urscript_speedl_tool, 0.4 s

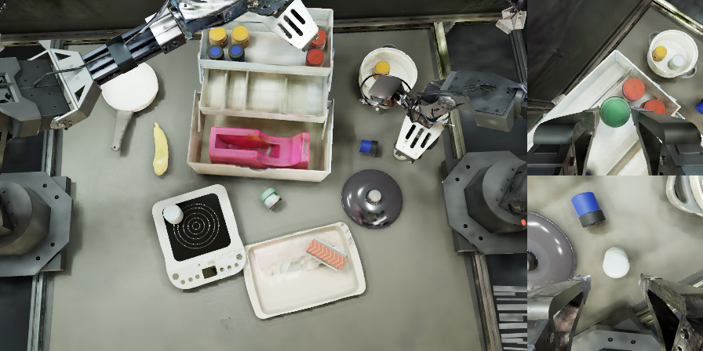R 289 873 316, 0 100 1, 55 0 84, 49. L 56 733 489, 39 86 33, 65 0 -76, 32. Camera 943, 0 96 27, 100 0 0

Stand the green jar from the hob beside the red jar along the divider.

speedl(in_tool([0.000, 0.000, 0.000, 0.00, 0.00, 0.00]), a=5) # right
rq_move(58) # right
speedl(in_tool([-0.012, -0.002, 0.015, -0.01, -0.02, 0.00]), a=5) # left
rq_move(176) # left
